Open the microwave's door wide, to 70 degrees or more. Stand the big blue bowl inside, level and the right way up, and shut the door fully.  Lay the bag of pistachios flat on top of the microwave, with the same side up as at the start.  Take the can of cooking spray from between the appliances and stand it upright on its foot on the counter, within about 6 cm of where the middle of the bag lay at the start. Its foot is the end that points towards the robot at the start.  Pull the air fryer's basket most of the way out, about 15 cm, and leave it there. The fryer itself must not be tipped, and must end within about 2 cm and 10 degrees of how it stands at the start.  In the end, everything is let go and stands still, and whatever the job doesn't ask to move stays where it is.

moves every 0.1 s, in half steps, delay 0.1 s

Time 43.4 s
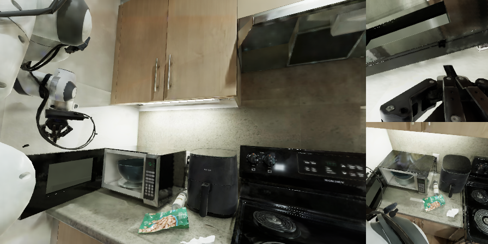C495 R344520429475594522437502422001e422442314

R451542528494506498500
R472564525495506497500
R492584521497508498500
R499592521499508497500
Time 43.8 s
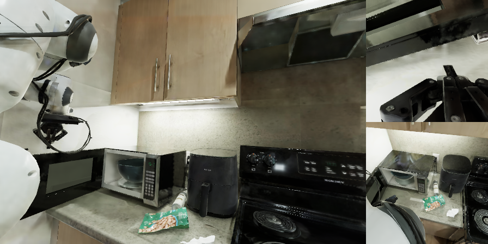C495 R336527431475595518439499421001e422446323

R530570509502518497500
R558544494504526498500
R571518488505528496500
R589500479505532496500
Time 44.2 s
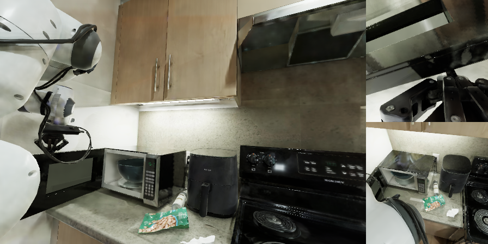C495 R338538432475595518435497424001e422448326

R606494470503536495500
R616494467503538495500
R594494472503532495500
R594494475502532497500
